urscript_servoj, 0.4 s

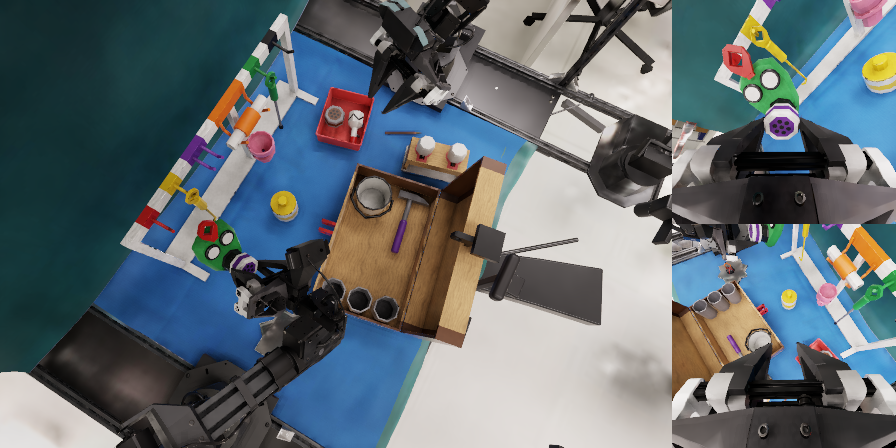R joints 22 -36 37 142 -60 -124, 2 -174 280, 30 64 -71, 91 -41 1, 34. L joints -27 0 39 57 88 -85, 72 192 180, 93 -5 -38, -32 -65 -69, 45. Camera -118 201 891, 12 -22 -97, -87 -49 0
servoj([0.3838, -0.6304, 0.6428, 2.4867, -1.0442, -2.1667]) # right
rq_move(129) # right
servoj([-0.4628, 0.0018, 0.6811, 0.9993, 1.5319, -1.4886]) # left
rq_move(87) # left

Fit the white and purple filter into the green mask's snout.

rq_move(126) # right
servoj([-0.3466, 0.0448, 0.7173, 1.0550, 1.5009, -1.5647]) # left
rq_move(134) # left
